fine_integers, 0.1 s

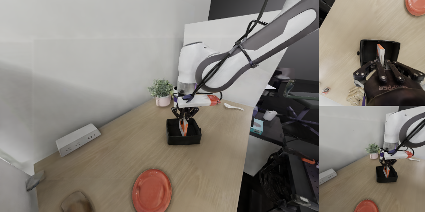R 655 132 105, -2 3 -100, 73 69 1, 14. Camera 485 521 463, 55 -65 -53, -78 -63 -4
65477,13234,10514,-12292,-28620,-297,1407

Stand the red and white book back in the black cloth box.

66085,13147,9125,-12642,-28742,-91,4
